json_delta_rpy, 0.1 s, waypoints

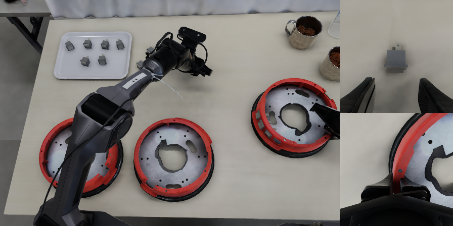R 282 -377 56, -3 -1 -100, 62 78 -3, 9. L 506 16 45, 42 -18 -89, -44 -90 -2, 44. Camera 0 1 853, 38 8 -92, 6 -100 -7

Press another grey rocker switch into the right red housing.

{"right": {"position": {"x": 1.0, "y": 2.5, "z": -5.9}, "rotation": {"roll": 0.9, "pitch": -0.1, "yaw": -0.9}, "grip": 0.00}, "left": {"position": {"x": 5.0, "y": 0.3, "z": -5.0}, "rotation": {"roll": -0.1, "pitch": 0.0, "yaw": -0.1}}}
